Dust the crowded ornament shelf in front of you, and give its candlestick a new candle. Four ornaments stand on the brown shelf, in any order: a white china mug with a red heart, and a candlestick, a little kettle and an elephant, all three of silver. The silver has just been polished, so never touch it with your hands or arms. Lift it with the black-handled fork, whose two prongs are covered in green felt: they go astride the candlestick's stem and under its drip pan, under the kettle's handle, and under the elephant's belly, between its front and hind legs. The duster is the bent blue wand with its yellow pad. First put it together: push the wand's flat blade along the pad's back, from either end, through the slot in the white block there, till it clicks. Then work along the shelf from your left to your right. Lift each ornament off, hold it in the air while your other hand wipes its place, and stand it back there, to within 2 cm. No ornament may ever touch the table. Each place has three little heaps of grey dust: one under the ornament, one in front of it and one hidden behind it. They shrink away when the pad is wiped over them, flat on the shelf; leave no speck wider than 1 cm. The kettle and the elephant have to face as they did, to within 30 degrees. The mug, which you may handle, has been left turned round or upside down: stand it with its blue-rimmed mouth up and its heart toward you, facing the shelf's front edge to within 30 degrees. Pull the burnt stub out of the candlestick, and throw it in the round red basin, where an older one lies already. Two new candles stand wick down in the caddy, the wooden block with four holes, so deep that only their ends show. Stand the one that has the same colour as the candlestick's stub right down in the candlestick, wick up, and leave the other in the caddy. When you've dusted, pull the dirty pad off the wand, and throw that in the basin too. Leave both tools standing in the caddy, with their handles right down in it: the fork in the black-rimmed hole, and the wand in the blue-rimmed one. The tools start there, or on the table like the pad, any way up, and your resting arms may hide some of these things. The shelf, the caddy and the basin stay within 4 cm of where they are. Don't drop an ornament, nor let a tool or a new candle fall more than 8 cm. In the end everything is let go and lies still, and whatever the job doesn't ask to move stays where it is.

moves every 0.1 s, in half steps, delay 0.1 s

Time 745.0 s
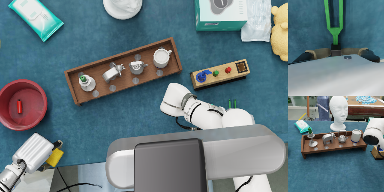C581 R576770262500598480600499497016e555692255 L426760241522596486553500585055e383657205

R502506500500502500490
R500512500
R498514500
R498512500
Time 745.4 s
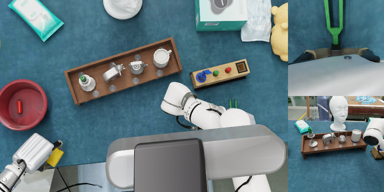C581 R576772263500598480600499496016e554692255 L426760241522596486553500585055e383657205

R500512500
R500512500e480494502
R500510500e480492504
R500508500
